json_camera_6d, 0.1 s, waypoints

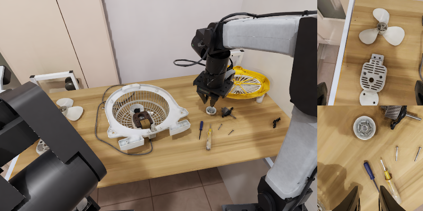R 168 -13 631, 8 64 77, 79 43 -44, 23. L -373 15 500, -17 12 98, 95 -23 19, 97. Camera 538, -4 -73 -68
{"right": {"position": [0.168, -0.013, 0.631], "rotation": [0.611, -0.637, 0.470, 0.788, 0.431, -0.440], "gripper": 0.023}, "left": {"position": [-0.373, 0.015, 0.500], "rotation": [-0.253, -0.964, 0.078, 0.953, -0.235, 0.192], "gripper": 0.097}}

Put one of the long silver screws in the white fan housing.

{"right": {"position": [0.226, 0.026, 0.641], "rotation": [0.575, -0.637, 0.513, 0.815, 0.398, -0.420], "gripper": 0.022}, "left": {"position": [-0.374, 0.016, 0.500], "rotation": [-0.247, -0.966, 0.073, 0.955, -0.229, 0.190], "gripper": 0.098}}
